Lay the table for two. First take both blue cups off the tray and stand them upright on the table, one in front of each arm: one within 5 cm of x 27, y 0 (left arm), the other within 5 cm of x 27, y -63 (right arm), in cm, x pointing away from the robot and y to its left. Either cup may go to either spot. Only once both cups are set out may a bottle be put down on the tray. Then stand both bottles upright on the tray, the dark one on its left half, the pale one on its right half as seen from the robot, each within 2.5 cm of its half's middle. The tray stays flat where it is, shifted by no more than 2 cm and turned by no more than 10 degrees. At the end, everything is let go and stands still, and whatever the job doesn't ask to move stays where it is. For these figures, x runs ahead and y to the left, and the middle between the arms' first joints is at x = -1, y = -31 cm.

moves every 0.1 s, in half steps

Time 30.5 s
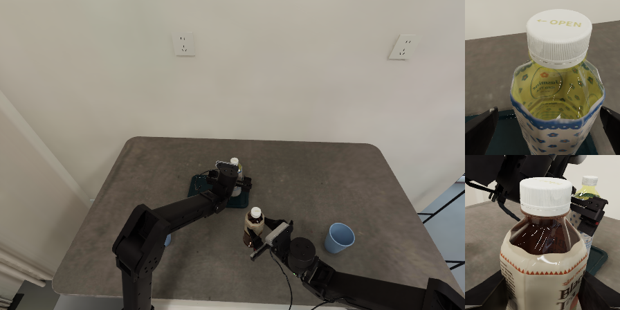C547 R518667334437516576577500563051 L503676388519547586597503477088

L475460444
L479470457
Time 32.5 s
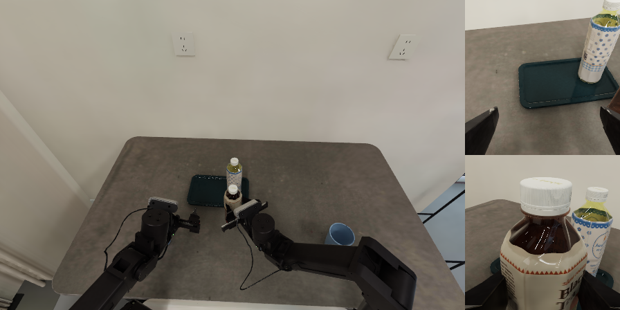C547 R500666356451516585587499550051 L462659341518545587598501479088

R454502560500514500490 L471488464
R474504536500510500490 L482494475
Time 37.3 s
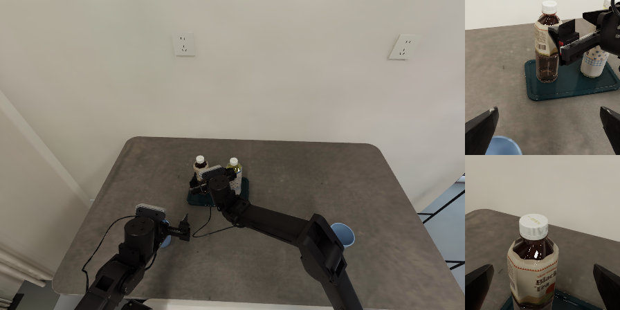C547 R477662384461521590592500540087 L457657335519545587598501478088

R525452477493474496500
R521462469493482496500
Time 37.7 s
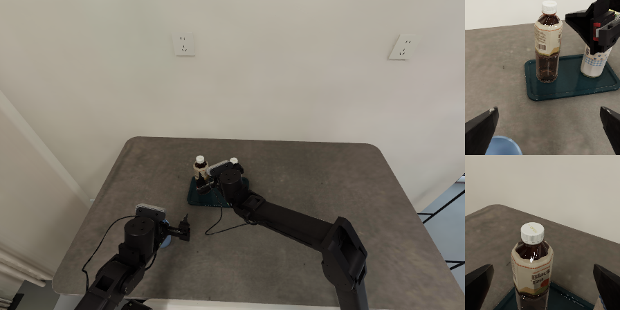C547 R482655378453526585587499549087 L457657335519545587598501478088

R532506464501522501500
R542502466504526504500
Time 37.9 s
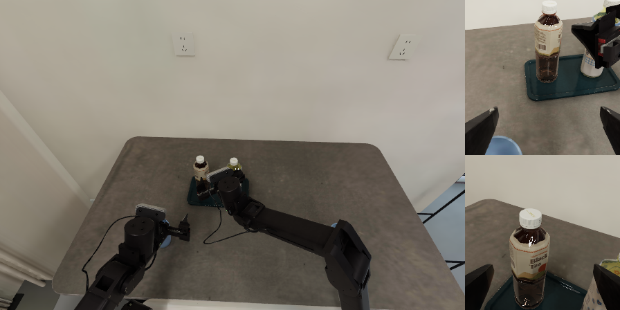C547 R485658374459527587590497543087 L457657335519545587598501478088

R543494473504526507500
R526490487504516507500
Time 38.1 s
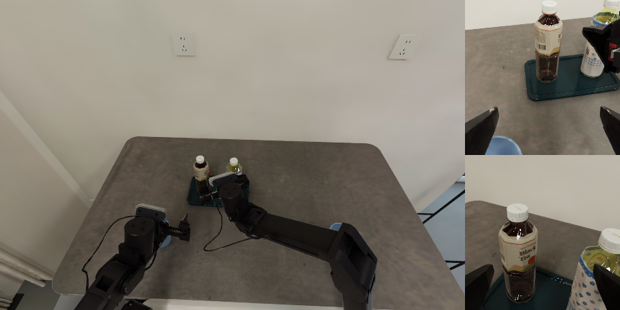C547 R489658372466525590593498536087 L457657335519545587598501478088

R519492488503514506500
R520496486504514504500
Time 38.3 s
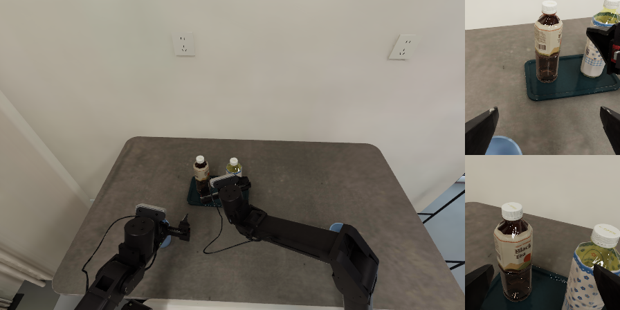C547 R490658371469525592595498533087 L457657335519545587598501478088

R520496484504514504500
R519494488503512506500
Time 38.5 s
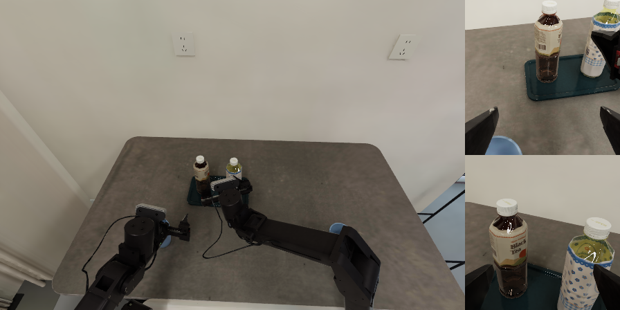C547 R492659369472524593595497530087 L457657335519545587598501478088

R517494492503510506500
R513494493503508506500
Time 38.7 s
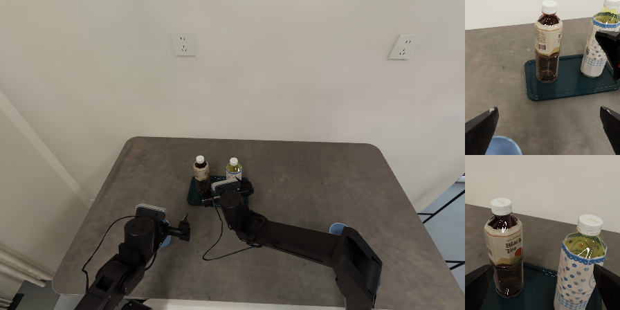C547 R494659368475524594597498526087 L457657335519545587598501478088

R510494493501508504500
R510494490501508504500
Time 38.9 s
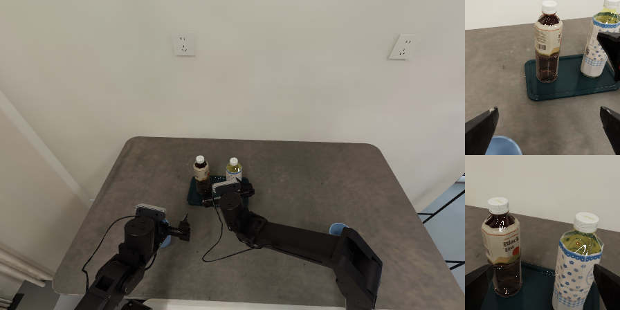C547 R494659368477523595597498524087 L457657335519545587598501478088

R512496489503508503500
R507496493503506503500
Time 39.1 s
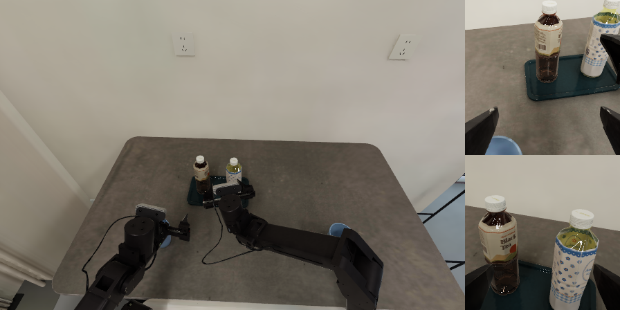C547 R495659367479523595598497522087 L457657335519545587598501478088

R503492497
R501490501
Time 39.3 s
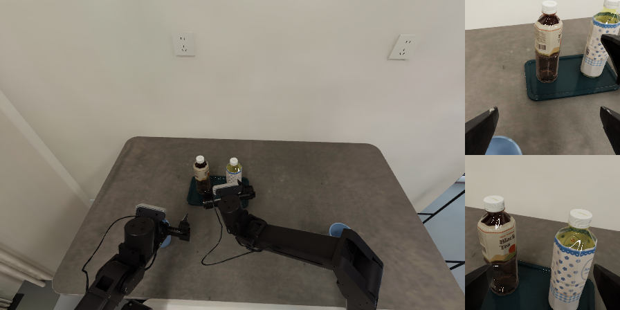C547 R495659366480523595598497521087 L457657335519545587598501478088

R501492501
R501492501
R501492501
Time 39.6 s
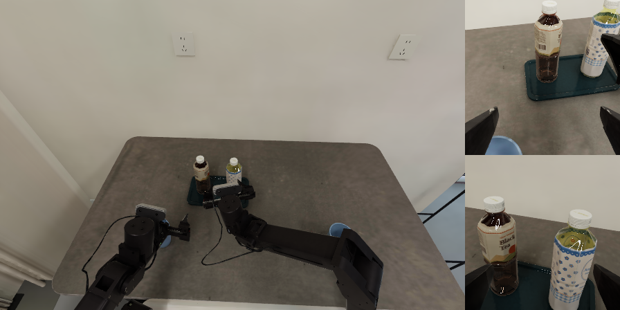C547 R495659366480522595598498521087 L457657335519545587598501478088

R501494501
R500496500
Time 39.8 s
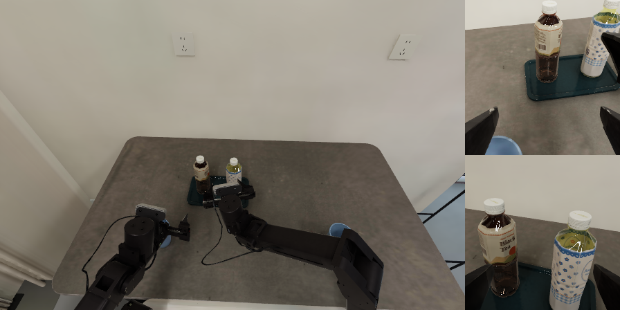C547 R495659366480522595598498521087 L457657335519545587598501478088

hold
hold
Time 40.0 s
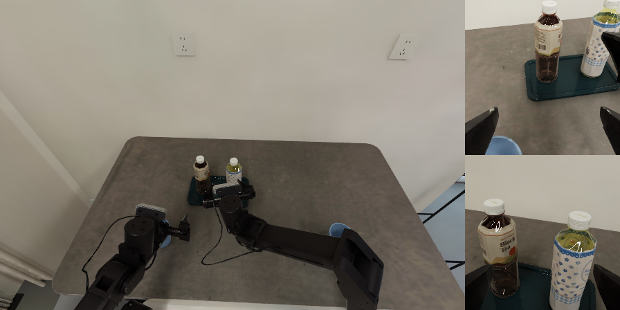C547 R495658366480522596598499521087 L457657335519545587598501478088

hold
hold
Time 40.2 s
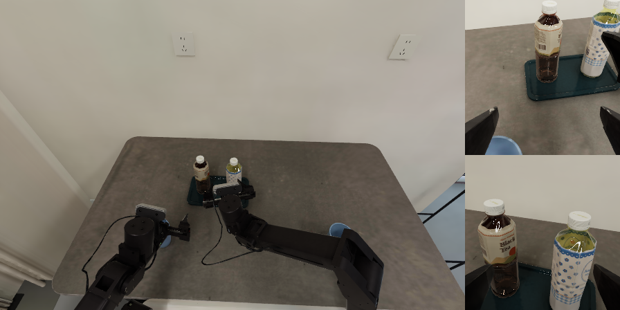C547 R495658366480522596598499521087 L457657335519545587598501478088

hold
hold
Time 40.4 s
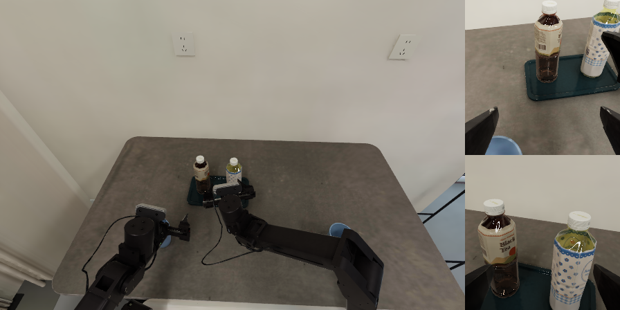C547 R495658366480522596598499521087 L457657335519545587598501478088

hold
hold
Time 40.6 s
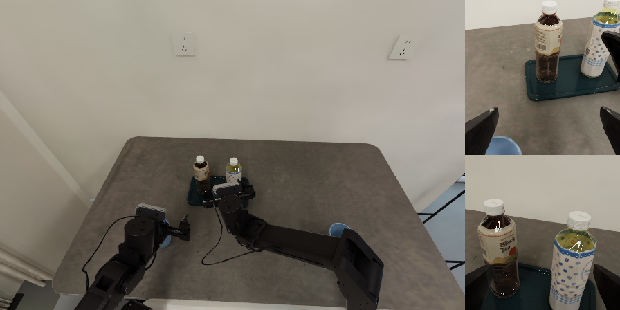C547 R495658366480522596598499521087 L457657335519545587598501478088

hold
hold
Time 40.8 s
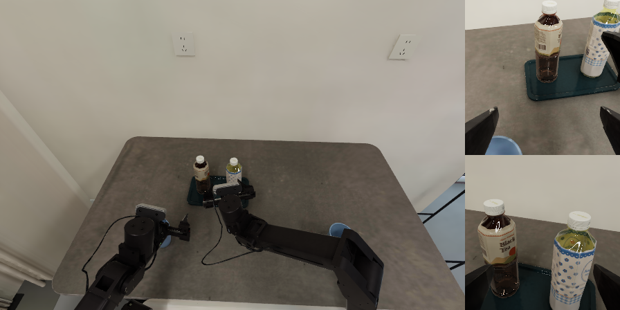C547 R495658366480522596598499521087 L457657335519545587598501478088

hold
hold
